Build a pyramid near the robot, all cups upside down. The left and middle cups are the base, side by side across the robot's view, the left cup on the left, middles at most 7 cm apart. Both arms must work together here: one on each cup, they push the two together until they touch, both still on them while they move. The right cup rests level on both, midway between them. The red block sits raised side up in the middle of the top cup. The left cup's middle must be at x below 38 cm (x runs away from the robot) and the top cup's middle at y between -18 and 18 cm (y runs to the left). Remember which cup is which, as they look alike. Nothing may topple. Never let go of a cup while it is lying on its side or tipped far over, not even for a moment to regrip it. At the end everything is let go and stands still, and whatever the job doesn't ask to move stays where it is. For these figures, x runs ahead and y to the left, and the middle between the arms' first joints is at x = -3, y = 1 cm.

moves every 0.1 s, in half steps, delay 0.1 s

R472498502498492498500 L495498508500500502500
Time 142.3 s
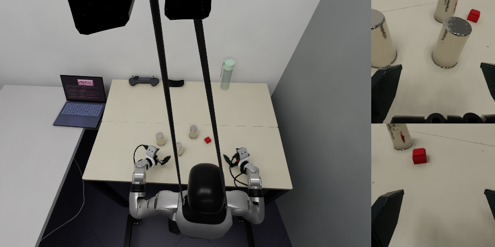C556 R554740367457537582590508543082e569727287 L466736366562543566578480440082e441723294

R446496505498482496500 L487498517503498506500
R422492507497476494500 L482498524503498508500
R416494505495474492500 L480498526503498508500
R414496505495472492500 L478496526503498508500
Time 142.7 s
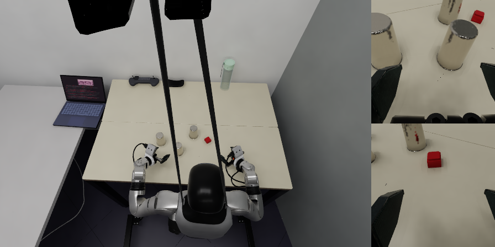C556 R545739368449538577585507552082e569727291 L465736369560544567578482441082e441722296

R412498504495472492500 L478496526503496510500
R412500504495472492500 L478496526503496510500
R412498504495472492500 L478496526503498510500
R412498504495472492500 L476496526501498510500
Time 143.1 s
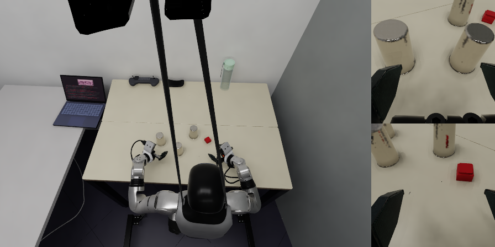C556 R530737370439541567575504566082e568727300 L461735373557545568580487442082e440721299

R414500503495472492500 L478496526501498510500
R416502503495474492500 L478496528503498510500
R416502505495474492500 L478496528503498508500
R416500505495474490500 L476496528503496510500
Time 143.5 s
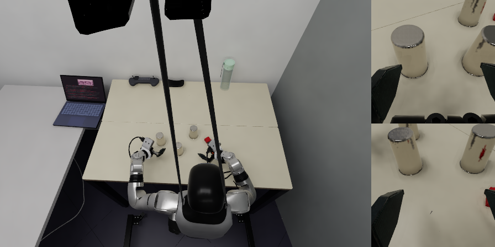C556 R515735371430544556563502578082e564726310 L458735378554548569581491442082e440719303

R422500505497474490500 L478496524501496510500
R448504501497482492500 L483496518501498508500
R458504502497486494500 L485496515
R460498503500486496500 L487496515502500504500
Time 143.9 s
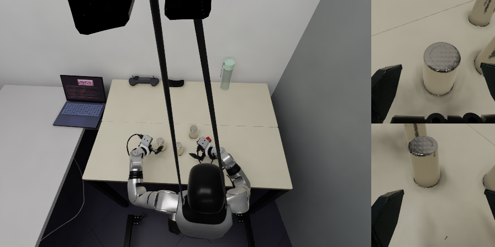C556 R503735372425549545552501585082e559723318 L455735381551550570582494444082e440717307

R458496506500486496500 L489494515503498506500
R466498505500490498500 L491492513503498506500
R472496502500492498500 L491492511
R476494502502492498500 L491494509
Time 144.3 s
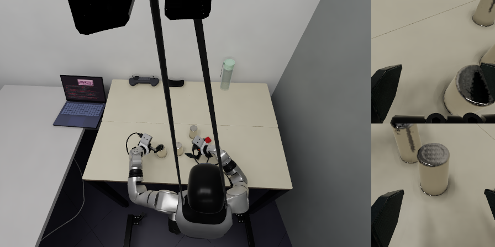C556 R497735372423550540546501589082e556722322 L454735383550550570583496444082e440716308

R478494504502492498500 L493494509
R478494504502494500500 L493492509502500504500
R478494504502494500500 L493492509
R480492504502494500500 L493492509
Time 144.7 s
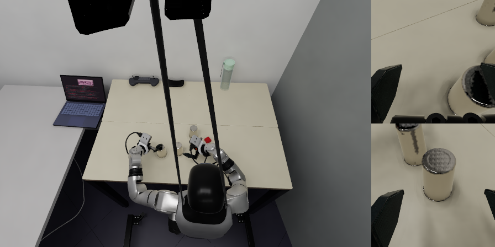C556 R494735372422551537543500590082e554720324 L453735384549551571583497444082e440716309

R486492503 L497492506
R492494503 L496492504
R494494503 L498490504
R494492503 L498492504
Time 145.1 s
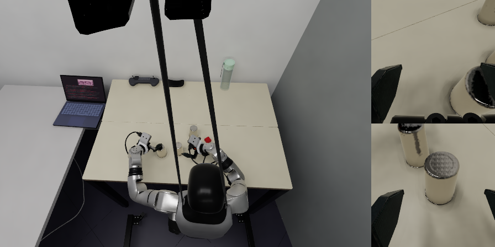C556 R493735372422552535541500591082e553720325 L452735384549551571583497444082e440716310

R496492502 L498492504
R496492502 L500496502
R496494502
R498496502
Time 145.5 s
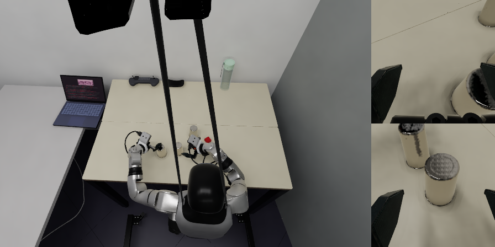C556 R492735372422551535541500591082e553720325 L452734385549551571583498444082e440715310

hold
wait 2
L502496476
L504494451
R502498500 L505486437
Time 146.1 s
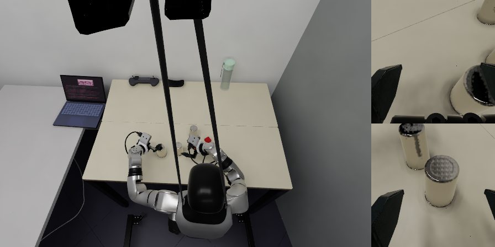C556 R492734373422551535541500591082e553720325 L452735382548552570583498444082e439716308

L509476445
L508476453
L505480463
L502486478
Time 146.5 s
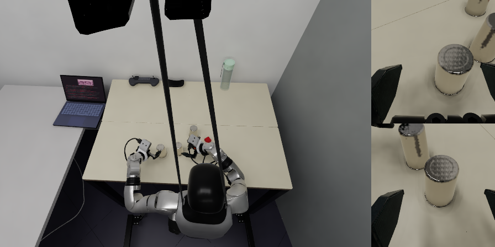C556 R492734373422551535541500591082e553720325 L453733372548552570583499444082e437717299

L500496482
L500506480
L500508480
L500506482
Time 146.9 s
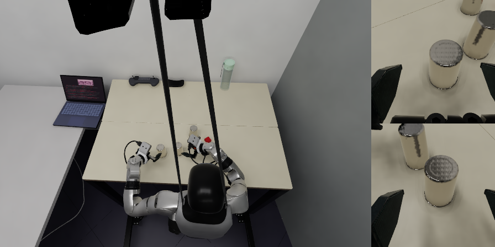C556 R492734373422551535541499591082e553720325 L454733369549552570583499444082e437717295

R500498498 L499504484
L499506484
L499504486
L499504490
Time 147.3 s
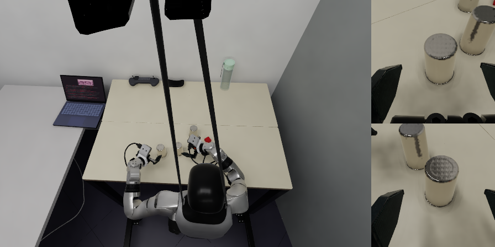C556 R492734373422551535541499591082e553720325 L454734366549551571583499444082e437718292

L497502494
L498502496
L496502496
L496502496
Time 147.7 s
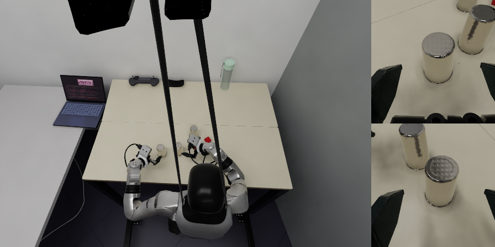C556 R492734373422551535541499591082e553720325 L454734366549551571583499444082e437718291

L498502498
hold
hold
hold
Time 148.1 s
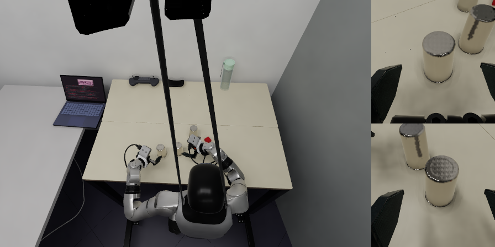C556 R492734372422551535541499591082e553720325 L454734365549551571583499444082e438718291

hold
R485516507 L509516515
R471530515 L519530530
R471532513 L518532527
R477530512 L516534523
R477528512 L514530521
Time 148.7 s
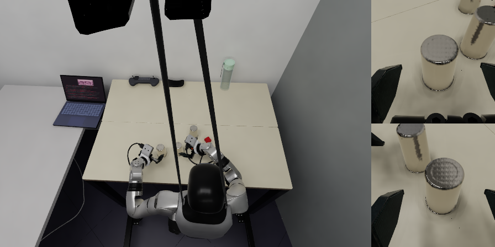C556 R488737374421550535541501591082e550720326 L456737369549550572583497445082e439720294

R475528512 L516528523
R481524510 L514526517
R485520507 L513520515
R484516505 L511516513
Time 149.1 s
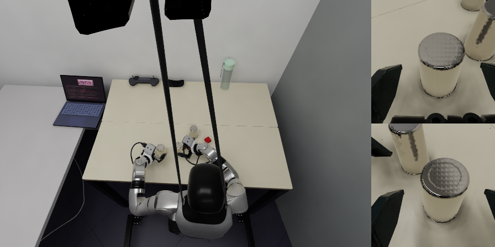C556 R485741376421551535541501591082e546720326 L458742373549550571583497445082e441722297

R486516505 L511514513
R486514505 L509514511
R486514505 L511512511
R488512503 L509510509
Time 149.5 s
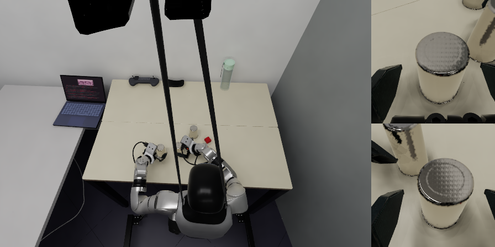C556 R483743377421551535541501591082e544720326 L460744375549550571583497445082e442723299

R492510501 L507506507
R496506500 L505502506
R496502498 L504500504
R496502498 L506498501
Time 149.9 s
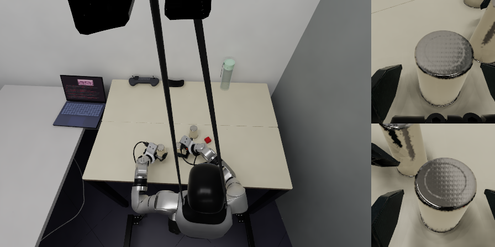C556 R482745377421551535542501591082e543720327 L460745375549550571583497445082e442723299

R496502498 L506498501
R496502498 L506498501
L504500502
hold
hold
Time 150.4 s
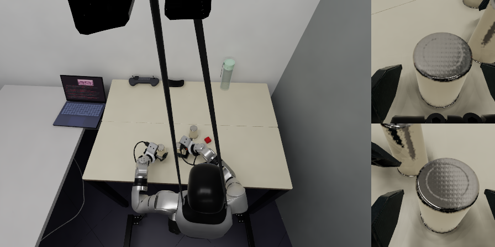C556 R482745377422551535541500591082e543720327 L461745376549551571583498444082e442723300

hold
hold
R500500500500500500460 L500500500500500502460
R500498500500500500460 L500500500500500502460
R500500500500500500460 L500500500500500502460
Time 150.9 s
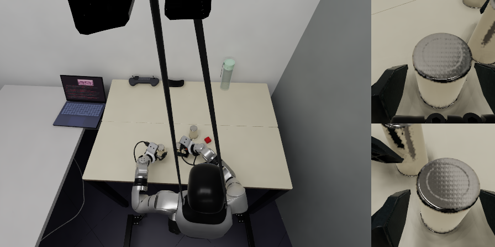C556 R482745377422551535541499591059e543720327 L461745376549551571583498444060e442723300

R500500500500500500460 L500500500500500500460
R500500498500500500460 L500500500500500500460
R500498498500500500460 L500500500500500500460
R500500500 L500500500500500500460
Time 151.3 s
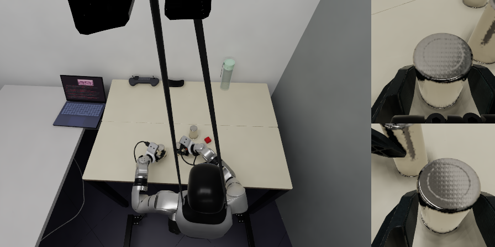C556 R482745377422551535541499591049e543720327 L461745376549551571583499444049e442723300

R500490500 L500488500500508500490
R502478500500502500490 L500478500500514500490
R506476501 L505478506500518500490
R512480505500504502490 L511484509502518500490
